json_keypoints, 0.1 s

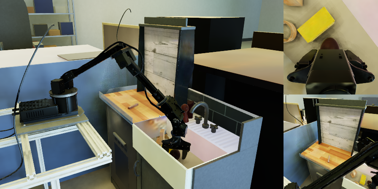R 329 -242 -66, 11 17 -98, 79 -62 -1, 52. Camera -112 -847 421, 43 84 -33, 89 -45 -1
{"arm": {"points": [315.0, -262.0, 51.3, 300.5, -219.8, -65.8, 357.1, -264.4, -66.7]}}

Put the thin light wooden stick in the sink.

{"arm": {"points": [315.5, -249.8, 81.1, 309.1, -214.8, -36.5, 349.8, -247.8, -36.9]}}
